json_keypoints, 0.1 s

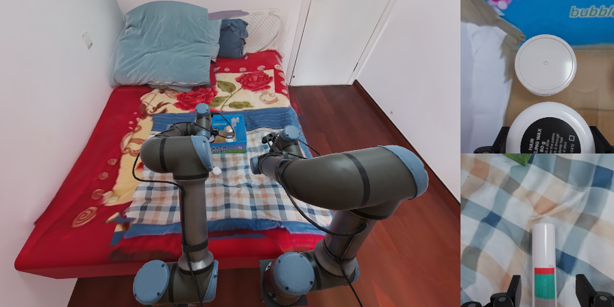R 552 -263 131, 28 13 -95, 45 -90 1, 56. L 819 86 88, 32 0 -95, -1 -100 0, 74. Camera -95 -42 987, 65 -1 -76, -5 -100 -3
{"right": {"points": [518.0, -278.8, 245.3, 535.2, -229.3, 130.8, 569.1, -297.4, 131.8]}, "left": {"points": [780.6, 86.6, 201.3, 818.2, 39.0, 87.5, 819.2, 133.5, 87.6]}}

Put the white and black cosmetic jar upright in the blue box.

{"right": {"points": [522.4, -276.2, 195.9, 539.1, -226.8, 81.3, 573.0, -294.9, 82.1]}, "left": {"points": [779.7, 86.5, 175.0, 817.2, 58.7, 61.0, 817.7, 113.6, 61.1]}}
